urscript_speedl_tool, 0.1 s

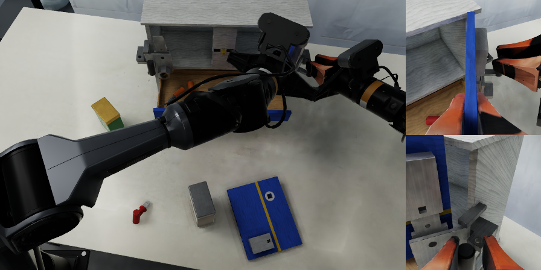R 250 505 449, -52 31 80, 84 -1 55, 24. L 153 447 390, 45 55 71, 85 0 -53, 8. Camera 704, 1 88 47, 100 -1 0

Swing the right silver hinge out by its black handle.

speedl(in_tool([0.000, 0.000, 0.000, 0.00, 0.00, 0.00]), a=5) # right
rq_move(196) # right
speedl(in_tool([-0.025, -0.001, 0.018, -0.05, 0.05, 0.02]), a=5) # left
rq_move(255) # left
